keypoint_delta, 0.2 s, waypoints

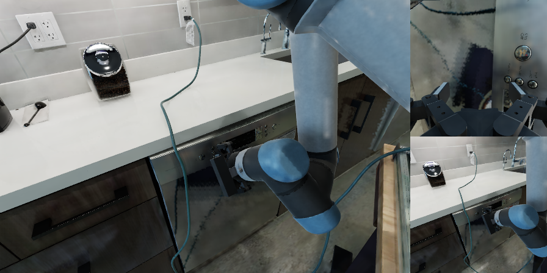R 21 423 455, -35 66 66, -31 -75 59, 85. Camera 285, -5 55 83, 100 9 0

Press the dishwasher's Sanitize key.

R491510494501498500502507497
